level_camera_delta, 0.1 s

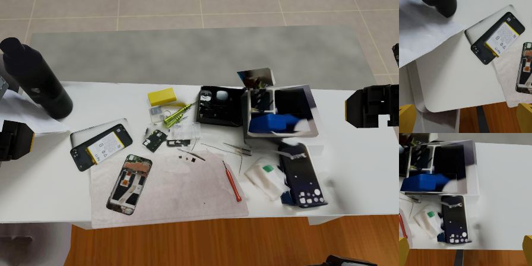R 335 410 252, -2 88 47, 100 0 5, 93. L -337 464 213, 3 93 37, 99 3 -14, 83. Camera 719, 4 90 44, 100 -4 0

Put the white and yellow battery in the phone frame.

L519532519494518506496
